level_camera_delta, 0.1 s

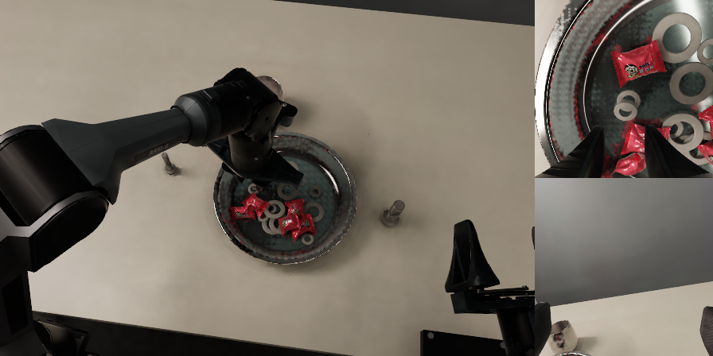R 261 492 160, -7 -4 100, 95 31 8, 100. L -25 692 320, -1 100 -1, 89 1 -45, 27. Camera 741, 0 91 42, 100 0 0

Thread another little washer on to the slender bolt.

R500500500500500500500 L500520500501500499499
